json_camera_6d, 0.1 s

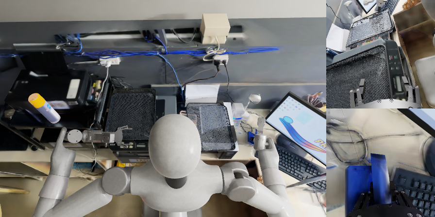R 638 206 1292, 39 6 92, 91 8 -40, 28. L -173 143 968, 86 8 50, -1 99 -14, 70. Camera 1277, -2 -54 -84
{"right": {"position": [0.638, 0.206, 1.292], "rotation": [0.101, -0.995, 0.025, 0.913, 0.083, -0.399], "gripper": 0.028}, "left": {"position": [-0.173, 0.143, 0.968], "rotation": [0.508, -0.112, -0.854, -0.009, 0.991, -0.135], "gripper": 0.070}}

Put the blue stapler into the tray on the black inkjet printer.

{"right": {"position": [0.639, 0.195, 1.278], "rotation": [0.100, -0.995, 0.019, 0.912, 0.084, -0.401], "gripper": 0.000}, "left": {"position": [-0.173, 0.142, 0.968], "rotation": [0.508, -0.111, -0.854, -0.009, 0.991, -0.134], "gripper": 0.070}}
